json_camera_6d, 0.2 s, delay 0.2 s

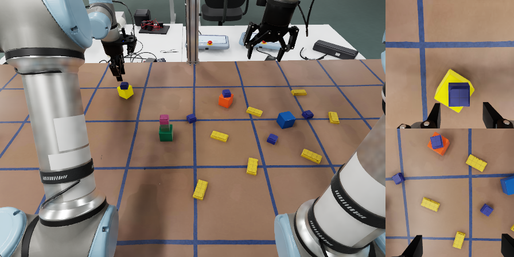R 218 -212 698, -9 72 69, 100 7 5, 88. L -319 -233 1000, 0 69 72, 1 72 -69, 50. Camera 668, -1 -69 -72
{"right": {"position": [0.218, -0.212, 0.698], "rotation": [0.006, -0.692, 0.722, 0.996, 0.066, 0.055], "gripper": 0.088}, "left": {"position": [-0.319, -0.233, 1.000], "rotation": [1.000, -0.012, 0.008, 0.014, 0.721, -0.692], "gripper": 0.050}}

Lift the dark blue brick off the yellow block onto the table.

{"right": {"position": [0.218, -0.212, 0.698], "rotation": [0.006, -0.692, 0.722, 0.996, 0.066, 0.055], "gripper": 0.088}, "left": {"position": [-0.319, -0.222, 1.011], "rotation": [1.000, -0.012, 0.007, 0.014, 0.720, -0.694], "gripper": 0.050}}
